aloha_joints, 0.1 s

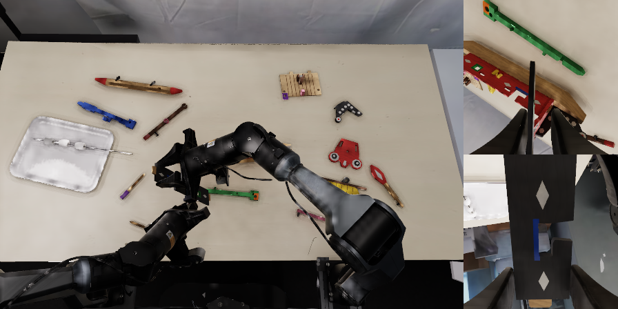R joints 43 105 -79 69 53 99, 221 133 232, -14 85 -52, -99 -7 16, 43. L joints -79 65 -27 55 39 44, 165 87 137, 61 -33 -73, -16 85 -51, 16. Camera 7 2 933, 34 -2 -94, 0 -100 2
[-1.373, 1.143, -0.473, 0.954, 0.674, 0.760, 0.16, 0.745, 1.832, -1.382, 1.200, 0.919, 1.720, 0.44]

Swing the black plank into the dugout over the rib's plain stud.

[-1.372, 1.144, -0.458, 0.975, 0.662, 0.763, 0.17, 0.744, 1.841, -1.378, 1.203, 0.922, 1.736, 0.00]
